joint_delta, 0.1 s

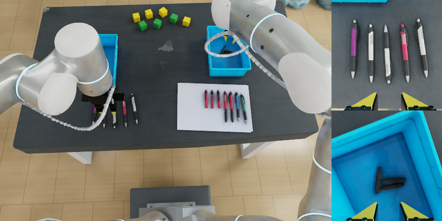R joints 43 -63 -46 77 -4 21 40, 745 -247 105, -1 -2 -100, -41 -91 2, 21. L joints -29 -18 23 116 42 25 -31, 419 239 138, 0 0 -100, 0 -100 0, 23. Camera 72 58 967, 38 -3 -92, -3 -100 1

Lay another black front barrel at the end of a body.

R447467516426509494494501 L500500500500500500500501
